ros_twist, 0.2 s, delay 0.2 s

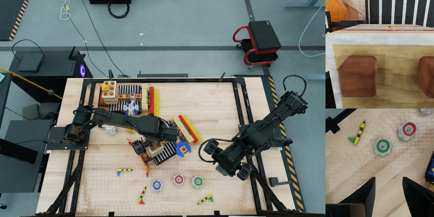R -175 -209 221, -20 24 -95, 63 77 7, 30. L -57 60 111, 0 2 -100, 51 -86 -2, 78. Camera -304 19 1016, 43 -1 -90, -1 -100 0

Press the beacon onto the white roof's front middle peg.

right_twist: {linear: {x: 0.000, y: 0.000, z: 0.000}, angular: {x: 0.00, y: 0.00, z: 0.00}}
right_gripper: {position: 0.031}
left_twist: {linear: {x: 0.000, y: -0.003, z: 0.085}, angular: {x: 0.00, y: 0.00, z: 0.00}}
left_gripper: {position: 0.080}
